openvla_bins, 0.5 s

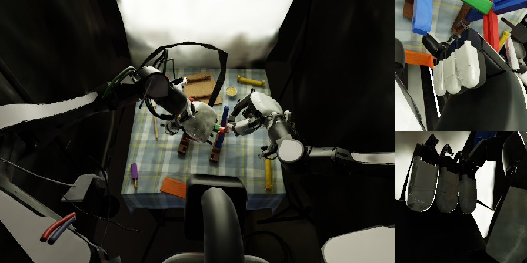R 100 -33 737, -93 -7 36, -26 83 -50, 16, tips 45 93 66, 46 51 71, 24 75 6, 38 73 -9, 50 73 -26. L -50 7 737, -43 64 64, 90 30 30, 25, tips 38 -98 72, 39 -46 74, 23 -73 11, 38 -73 -4, 48 -73 -18. Camera 755, 1 -50 -86

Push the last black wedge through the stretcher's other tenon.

124 128 130 128 128 128 0 128 128 128 128 128 128 128 128 128 128 128 128 128 128 128 128 128 128 128 128 128 85 128 128 128 128 128 128 128 128 128 128 128 128 128 128 128
